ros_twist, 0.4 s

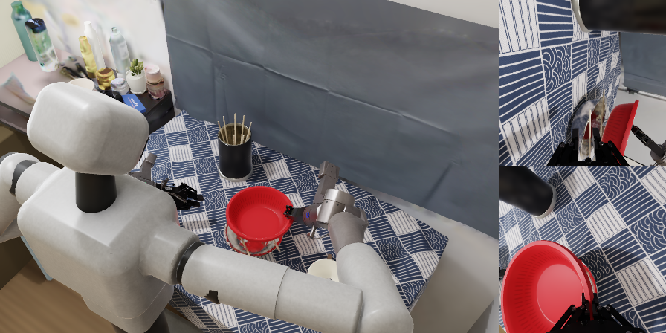R 390 -231 127, 30 53 -79, 26 -85 -47, 3. L 339 44 87, 54 -69 -49, 39 -31 87, 18. Camera -336 -506 1154, 60 33 -73, 49 -87 0

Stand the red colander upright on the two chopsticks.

right_twist: {linear: {x: -0.015, y: 0.018, z: -0.057}, angular: {x: 0.01, y: 0.00, z: 0.01}}
right_gripper: {position: 0.000}
left_twist: {linear: {x: 0.000, y: 0.000, z: 0.000}, angular: {x: 0.00, y: 0.00, z: 0.00}}
left_gripper: {position: 0.019}
